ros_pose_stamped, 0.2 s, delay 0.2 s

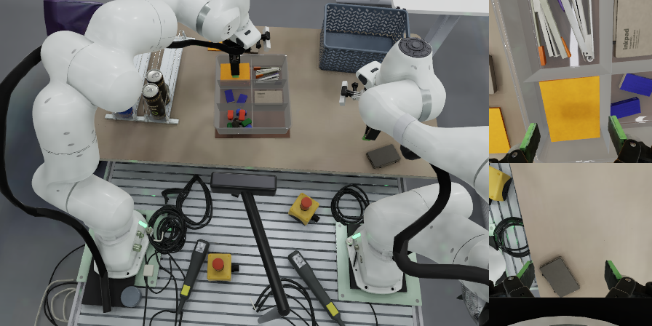R 292 -338 131, 0 0 -100, 99 -11 0, 84. L 540 71 64, 0 -1 -100, -100 -7 0, 83. Camera -281 -1 1082, 41 2 -91, 6 -100 1
right_pose: {position: {x: 0.2923, y: -0.3385, z: 0.1308}, orientation: {x: -0.746, y: -0.666, z: -0.001, w: 0.001}}
right_gripper: {position: 0.0836}
left_pose: {position: {x: 0.5398, y: 0.0709, z: 0.0644}, orientation: {x: 0.732, y: -0.681, z: 0.002, w: 0.002}}
left_gripper: {position: 0.0834}

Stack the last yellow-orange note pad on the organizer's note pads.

right_pose: {position: {x: 0.2922, y: -0.3385, z: 0.1308}, orientation: {x: -0.746, y: -0.666, z: 0.000, w: 0.001}}
right_gripper: {position: 0.0835}
left_pose: {position: {x: 0.6178, y: 0.1016, z: 0.0910}, orientation: {x: 0.722, y: -0.692, z: -0.002, w: 0.003}}
left_gripper: {position: 0.0876}
